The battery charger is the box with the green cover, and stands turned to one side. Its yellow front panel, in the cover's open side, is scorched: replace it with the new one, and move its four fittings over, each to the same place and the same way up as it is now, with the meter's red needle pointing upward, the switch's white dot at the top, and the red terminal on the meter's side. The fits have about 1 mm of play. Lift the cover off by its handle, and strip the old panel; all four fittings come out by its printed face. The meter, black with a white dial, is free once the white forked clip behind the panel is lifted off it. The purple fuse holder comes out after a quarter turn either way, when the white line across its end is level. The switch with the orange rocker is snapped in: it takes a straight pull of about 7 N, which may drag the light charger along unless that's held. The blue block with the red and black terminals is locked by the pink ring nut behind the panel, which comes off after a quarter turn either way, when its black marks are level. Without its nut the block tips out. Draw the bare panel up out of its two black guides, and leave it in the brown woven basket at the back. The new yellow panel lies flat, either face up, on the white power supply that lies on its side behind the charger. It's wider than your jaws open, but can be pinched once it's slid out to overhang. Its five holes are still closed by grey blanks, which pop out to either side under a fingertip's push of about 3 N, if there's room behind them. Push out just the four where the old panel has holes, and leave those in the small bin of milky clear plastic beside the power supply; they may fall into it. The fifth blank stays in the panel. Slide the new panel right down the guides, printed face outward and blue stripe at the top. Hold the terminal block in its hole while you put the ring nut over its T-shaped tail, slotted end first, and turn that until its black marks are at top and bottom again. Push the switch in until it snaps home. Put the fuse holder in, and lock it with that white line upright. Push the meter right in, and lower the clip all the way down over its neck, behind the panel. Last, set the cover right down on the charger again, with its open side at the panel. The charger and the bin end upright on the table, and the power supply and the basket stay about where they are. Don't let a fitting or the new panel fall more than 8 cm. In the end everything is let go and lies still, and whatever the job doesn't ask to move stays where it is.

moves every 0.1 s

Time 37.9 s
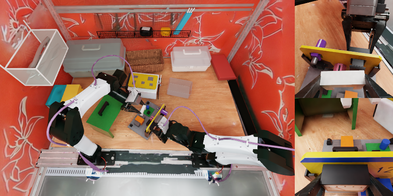C560 R504686313424542549555501584045 L489667331582551473468502405045

R501502499 L440503569498450501490
R501502499 L443503575499448500490
R501502499 L443503579500447500490
R501502498 L440501582501445500490
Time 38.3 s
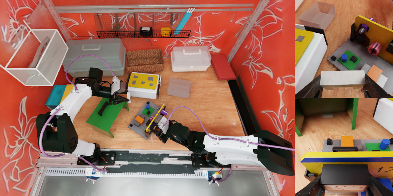C560 R504686313424542549555501584045 L470667351585550515519498402045

R501502498 L438499585502444501490
R501502499 L435501588502443501490
R501502499 L433503590501441501490
R501502499 L429497593503440500490
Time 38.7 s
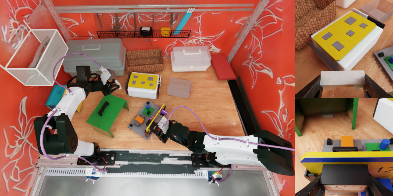C560 R504686313424542549555501584045 L452668373567552553564497423045

R501502499 L426493596504438500490
R501502499 L427500594506439500490
R501502499 L429502593509441501490
R501502499 L442529568510453502490
